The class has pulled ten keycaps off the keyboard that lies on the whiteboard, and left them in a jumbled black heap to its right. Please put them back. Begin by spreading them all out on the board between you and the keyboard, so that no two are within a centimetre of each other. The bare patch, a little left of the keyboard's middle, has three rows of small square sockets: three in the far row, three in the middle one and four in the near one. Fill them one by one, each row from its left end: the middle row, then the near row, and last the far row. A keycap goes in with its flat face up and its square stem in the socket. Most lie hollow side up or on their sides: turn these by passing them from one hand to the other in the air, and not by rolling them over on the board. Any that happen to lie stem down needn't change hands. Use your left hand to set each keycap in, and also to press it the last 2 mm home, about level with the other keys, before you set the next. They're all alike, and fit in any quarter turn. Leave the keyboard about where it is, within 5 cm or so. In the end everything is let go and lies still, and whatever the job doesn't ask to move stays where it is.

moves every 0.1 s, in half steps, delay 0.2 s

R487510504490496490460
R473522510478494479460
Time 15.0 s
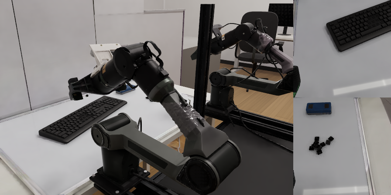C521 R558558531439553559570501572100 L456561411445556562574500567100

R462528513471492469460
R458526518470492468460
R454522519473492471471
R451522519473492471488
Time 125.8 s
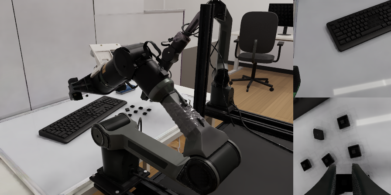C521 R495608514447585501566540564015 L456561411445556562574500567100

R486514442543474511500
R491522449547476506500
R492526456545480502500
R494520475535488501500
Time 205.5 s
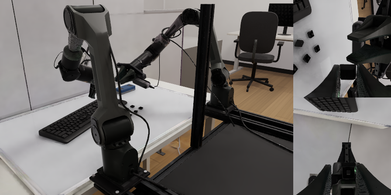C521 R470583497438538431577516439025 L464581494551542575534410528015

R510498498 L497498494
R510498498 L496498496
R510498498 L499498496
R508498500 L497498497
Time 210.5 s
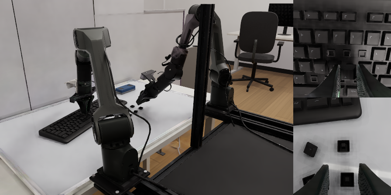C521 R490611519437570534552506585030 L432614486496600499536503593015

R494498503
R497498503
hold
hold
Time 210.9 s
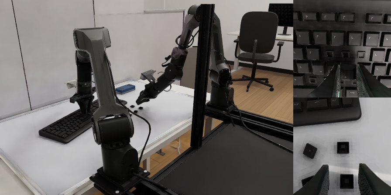C521 R490611519436569535552505585030 L432615486496600499536502593015

hold
hold
R500514500501500496500 L503502500499502501490
R500524500503500491500 L504506501
R500526500504500490500 L504506501
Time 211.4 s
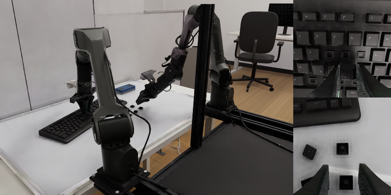C521 R490611520436568536552504585030 L432615486496600499536502593015

R497522500501500493500 L504506501501502501490
R497518500 L503504500
R496518501
R494516500 L500498500
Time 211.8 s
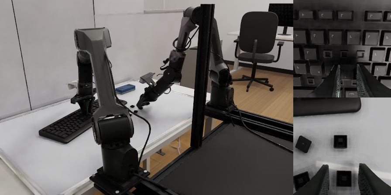C521 R491615520440571537552500586030 L433616486495600499537503593015

R493510502
R492502500 L501498501
R493498502 L501500501500502500490
R493496502 L503500500
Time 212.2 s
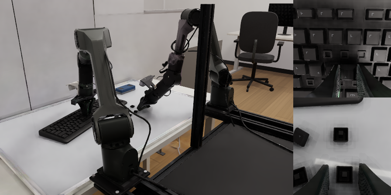C521 R491618519441572536551499586030 L433617486495600499538503593015

R493496502 L503502500
R493496502
R496498501 L503502500499502501490
hold
hold
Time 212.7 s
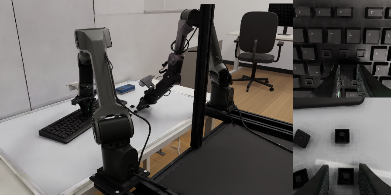C521 R490618519440572536551500586030 L434617486495600499538503592015

hold
hold
hold
R500500500501502499480 L499502499500500500514
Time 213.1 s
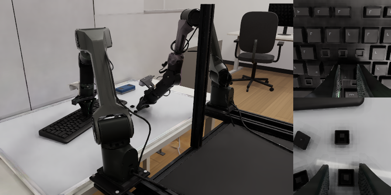C521 R490618519440571536552500586030 L434617486494600499539504592015

R500500500501502499480 L499502499500500500506
R500500500501500499488
R503500500500500497495
R503500500499500499495
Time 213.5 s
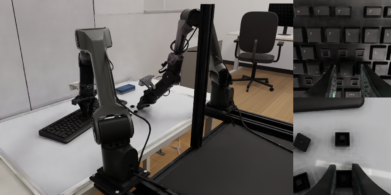C521 R490618519440571537552500585015 L434617486494600498539504592022

R501502499499500499495
R501500499499500499505
R501472499 L500494500
R500450497 L500490500
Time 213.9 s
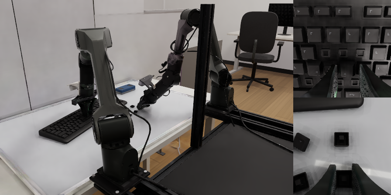C521 R490618520440571537552499586015 L434617486494600498539504592021

R499438499 L500486500501500501500
R499456499 L500486500
R500464497 L500488500
R499466496 L500488500
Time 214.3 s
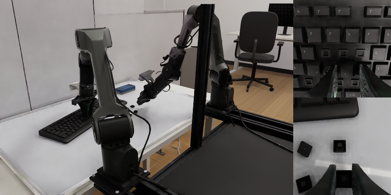C521 R490611520441572537553500585015 L434617486494600498539504592021

R499466496 L501486501
R499470496 L501488501
R499474496 L501494499
R497476494
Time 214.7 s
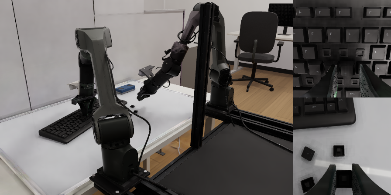C521 R490606520441572537553499585015 L434616486494600499539503592021

R497476494
R497478494
R497478494
R496484496
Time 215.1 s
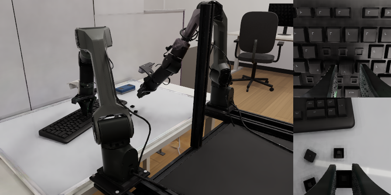C521 R490603520442572538553499585015 L434616486494600500539503592021

R496490496
R497494494
R497494494
R496494496
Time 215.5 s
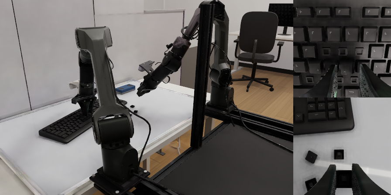C521 R490601520442572538553499585015 L434616486494600499539503592021

R496494496
R496496496
R497498497
hold
hold
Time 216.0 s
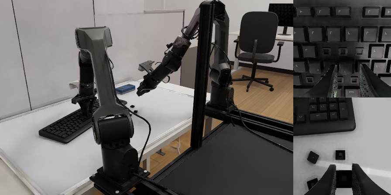C521 R490601520441572537553500585015 L434616486494600499539503592021

R500498500472532517500 L500500500500500500479
R500498500444566535500 L500500500500500500479
R500500500423592548500 L500498500500500500492
R500500500416600552500
R500500500415604554500
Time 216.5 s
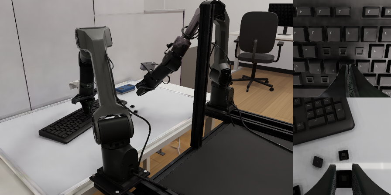C521 R491601519441572537568520571015 L434616486494600499539503592000

R500500503413604552500
R501500504443572536500
R502502507471538519500
R502502507492514506500
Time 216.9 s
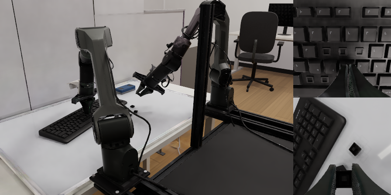C521 R491603517441572536579561508015 L434616486494600500539503592000

R502502507
R503502506
R503502506
R503502506
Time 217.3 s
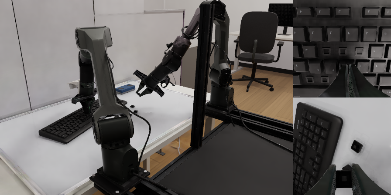C521 R491603516441572536575565493015 L434616486494600500539503592000

R503502506
R501502504
hold
hold
hold
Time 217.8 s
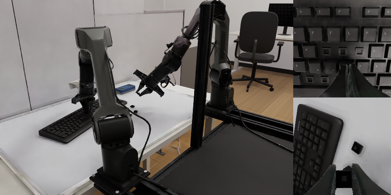C521 R491603517441572537575566493015 L434616486494600500539503592000

hold
L497504503
L496506504
L497516500499500499500
L500526494494500497500
L501536490491500497500
L503542486490500496500
L500536489493500496500
L500532489493500496500
L500532489494500497500
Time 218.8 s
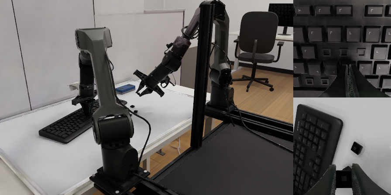C521 R491603517441572537575565493015 L434617486494600498539504592000

L499516496499498499500
L497500503501498501500
hold
L497504500
L497504500
L497504500
L497504500
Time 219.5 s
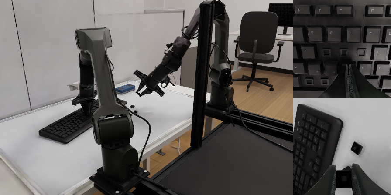C521 R491603517441572537575565494015 L434617486494600498538504592000

L497504500
L497504500
L497504500
L497504500
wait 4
R494494494485502504500 L500482500508504494527
R486488489470504508500 L501460501518506490527
R480480483456504511500 L509448503528510485518
R471472478451504513500 L516440504535510484500
R468468475448504514500 L524440507539512482500
R467466474448504514500 L530444507539512482500
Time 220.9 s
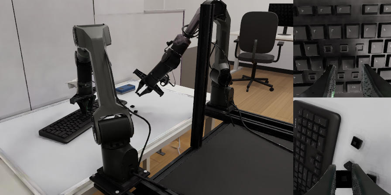C521 R490603515440575528574565484015 L434613486499600506541495591026

R467464474448502514500 L533446507539512482500
R467462474448500514500 L534448505539510482500
R466460472448498514500 L535448507539510482500
R466458472446498512500 L538448506541510484500
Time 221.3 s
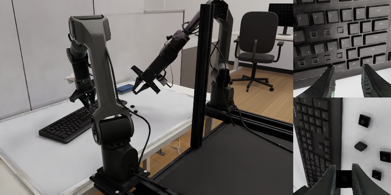C521 R486600512437577510571562465015 L439606487510596525545473585026

R466458472446496512500 L538448506541512484500
R467460471448494511500 L538448506541512484500
R467464471449492509500 L537448505541510484500
R467462471448492508500 L537448505541510484500
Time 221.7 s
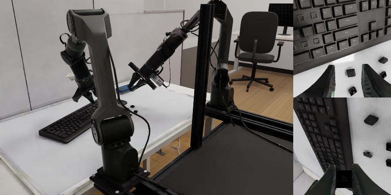C521 R482596507433573489568554450015 L445600488522588543546452575026

R467462471445490508500 L537448505541510484500
R468460472445490508500 L538448504541510484500
R468460472446488506500 L541446504541510484500
R468460472448486508500 L545446502541512484500
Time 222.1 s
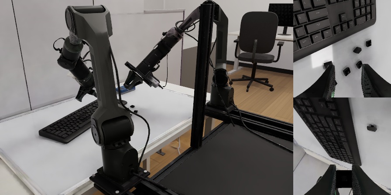C521 R477592503433566467569541441015 L451593490531575558544434561026

R470460474449486506500 L544448504539512482500
R473464476455486506500 L541452504538510484500
R477466481462490505500 L533458504529508487500
R479470482470492505500 L528466508524506490500
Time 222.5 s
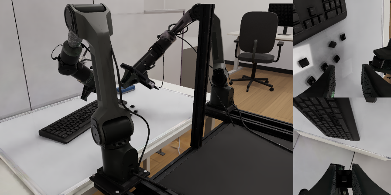C521 R473589498435554447574527438015 L457588491541560569540420545026

R480474483476494505500 L526472511518506493500
R481478485480496506500 L524478512517504494500
R480478486482496505500 L523484511514504494500
R480478486482496505500 L527488509511504494500
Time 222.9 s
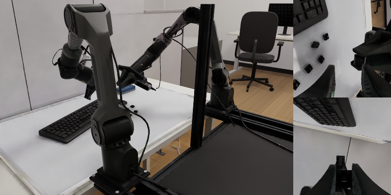C521 R471587495438547437577520439015 L460584493545550574537414536026

R480476483483496506500 L528490511510506493500
R484478485485496504500 L526490508510504493500
R487478490487498504500 L521492504508504494500
R490476490490498504500 L517492503506504494500
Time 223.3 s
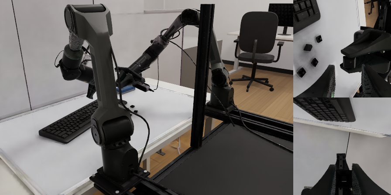C521 R469587494439543433578517440015 L462583494546546576536412531026

R491476492492500503500 L516492501504504496500
R493476493492500503500 L514492500504504496500
R493478493492500503500 L513492501504502496500
R494482494493500504500 L511492500
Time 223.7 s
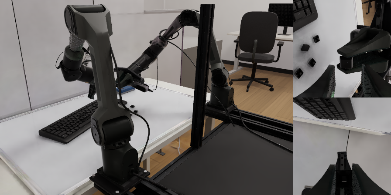C521 R468587494439542432578516440015 L463583495547545576536412530026

R496488496 L507496501
R499492499 L503498500
hold
hold
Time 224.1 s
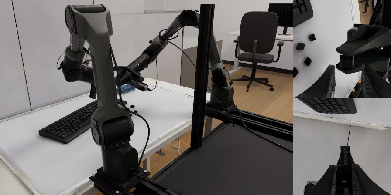C521 R467585493439539431578515439015 L465582495548543577534411529026

hold
L503502506500502500500
L506506511
L509508514500504500500
L506508517500506500500
L503506520
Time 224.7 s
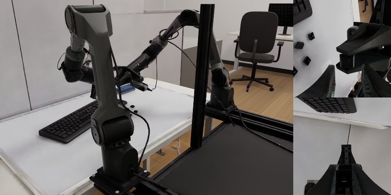C521 R467585493439538431578515439015 L466583495549543576534410529026

L503504520500504500500
L502502516
L500500511
L497498509
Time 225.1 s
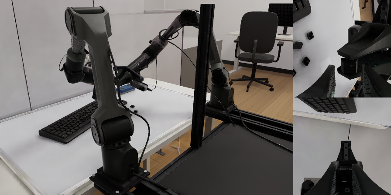C521 R467585493439538431578515439015 L467584497551543575534410528026

L497498506
L497498506
L497498506
L496500504
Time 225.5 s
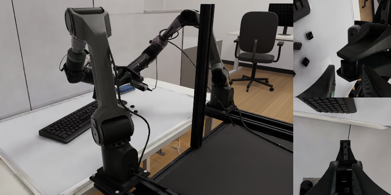C521 R467585493439538431578515439015 L467584498551543574534410528026

L497500503
hold
hold
hold
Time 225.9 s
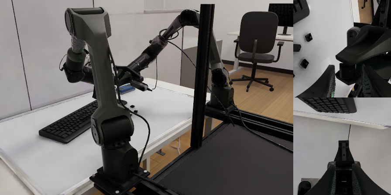C521 R467585493439538431578515439015 L467584499551543575534410528026

L500502500500502503483
L500502500500500503483
L500500500500500500491
L499500499500500500494
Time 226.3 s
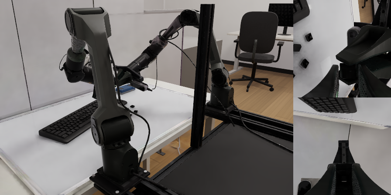C521 R467585493439538431578515439015 L467584499551543574535410528017

L499500499500500500494
L500500500500500500494
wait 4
R500502500500500500514
R500500500500500500509
hold
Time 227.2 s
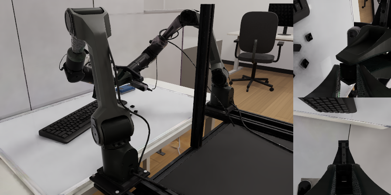C521 R467585493439538431578515439018 L467584499552543574535410528015

hold
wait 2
R509496508 L493496490
R514494514 L488492483
R517492517 L487488479
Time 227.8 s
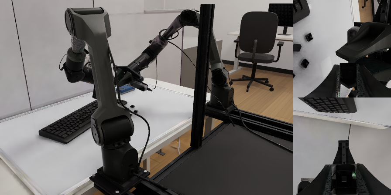C521 R467584493439538431578515439025 L467584499552543574535410528015

R520496517 L488484478
R520500514 L493484479
R521502512 L495486479
R520502511 L495486479
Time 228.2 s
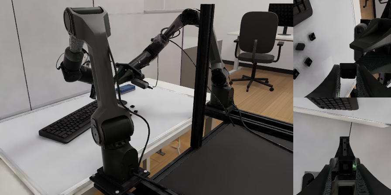C521 R469582495438537431577517439025 L465583497551544574536411528015

R520502511 L494486480
R517504508 L497488483
R513506504 L500492489
R511508500 L503492491
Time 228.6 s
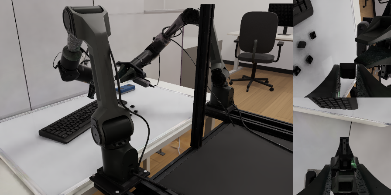C521 R470581497438537431578517439025 L464582495551543574536411528015

R510510498 L503494491
R508508500 L503494491
R508508500 L503494491
R507506501 L503494494
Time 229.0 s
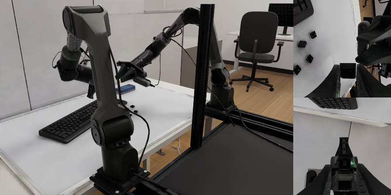C521 R471581498438537431578517439025 L463582494552543574536411528015

R506506500 L501496499
hold
hold
hold
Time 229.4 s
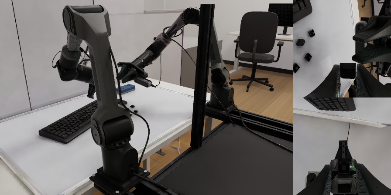C521 R472582498439538431578515439025 L464581493552543574535410528015

hold
R500498500500500500506 L484500485492496506490
R500500500500500500506 L468502472482494510490
R500500500530482532500 L457514470472490515490
R500500500558466564500 L452528478466486517490
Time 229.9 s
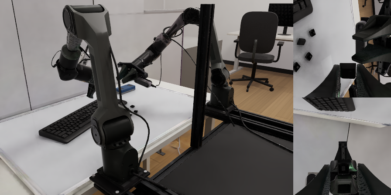C521 R472582498439538431578515439028 L463581492551545573535411529015

R500500500582454591500 L446534490464484520490
R499498501588450599500 L445536494465484522490
R499498501589448600500 L445536497465482522490
R497498500591448602500 L449536498466484523490
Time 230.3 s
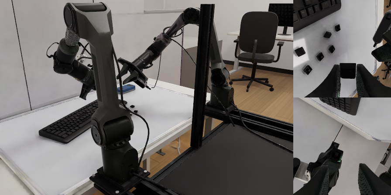C521 R472583499439538431575556464030 L456585486544561566539421547015

R501508501576464565500 L450536499466484523490
R506518503563480530500 L450538499466486523490
R510526504554496505500 L450542499466486520490
R511532503552500495500 L449544501466484520490
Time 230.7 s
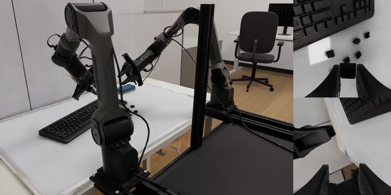C521 R471584501438540432543589514030 L449591483532578554543437565015

R511534505552502495500 L449544501466484520490
R510534507552502495500 L451542502466484523490
R511534508551502496500 L451540502468486522504
R511534508552502498500 L453540502466486520500
